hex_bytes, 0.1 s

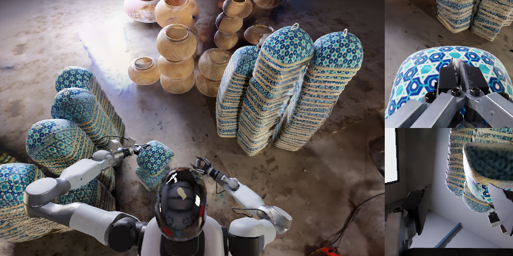R 7 1288 597, -81 1 59, -58 13 -80, 59. L -278 1159 643, 67 49 55, 72 -28 -63, 6. Camera 1604, 0 83 55, 100 0 0

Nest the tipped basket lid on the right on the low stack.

8018017EC8018027F65857B07C87CD8717C68C4FFF
